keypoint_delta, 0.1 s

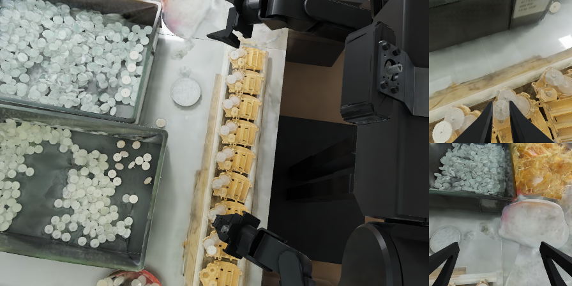R 3 744 450, -80 55 22, 18 -14 97, 99. L 9 871 -33, -65 68 35, 48 1 88, 19. Base. Camera 931, 0 98 19, 100 0 0

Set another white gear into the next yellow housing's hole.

L499503500498500497503500505
